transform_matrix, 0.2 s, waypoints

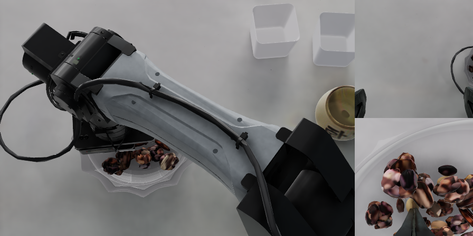R 281 95 31, -1 0 -100, 12 -99 0, 0. L 273 328 306, 46 1 -89, 1 -100 -1, 98. Camera 63 11 772, 32 0 -95, 1 -100 0
right matrix: 0.993 0.116 -0.008 0.281 0.116 -0.993 -0.002 0.095 -0.008 0.001 -1.000 0.031; gripper: 0.000
left matrix: 0.889 0.006 0.457 0.273 0.003 -1.000 0.009 0.328 0.457 -0.007 -0.889 0.306; gripper: 0.098

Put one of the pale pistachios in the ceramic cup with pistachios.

right matrix: 0.993 0.116 -0.019 0.280 0.116 -0.993 -0.020 0.093 -0.021 0.017 -1.000 0.024
left matrix: 0.889 0.006 0.457 0.273 0.002 -1.000 0.009 0.328 0.457 -0.007 -0.889 0.306
